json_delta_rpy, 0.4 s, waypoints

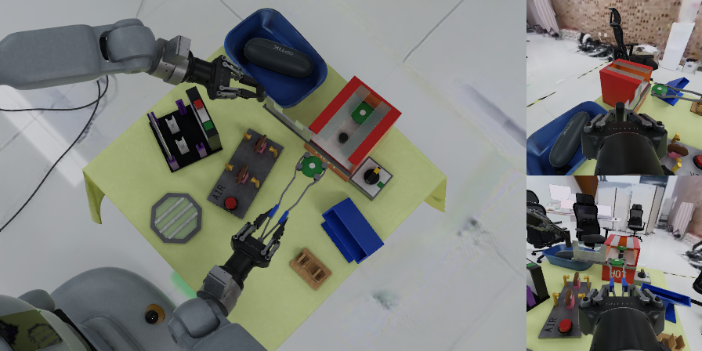R 525 -103 142, 91 16 -38, 21 -97 10, 35. L 681 113 181, 54 -66 -53, -77 -63 0, 19. Camera 361 -228 1448, 15 16 -98, 72 -69 0

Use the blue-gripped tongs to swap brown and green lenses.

{"right": {"position": {"x": -0.1, "y": 4.1, "z": -12.3}, "rotation": {"roll": 4.7, "pitch": -3.4, "yaw": -4.9}, "grip": 0.25}, "left": {"rotation": {"roll": -0.1, "pitch": 0.0, "yaw": -0.1}, "grip": 0.12}}
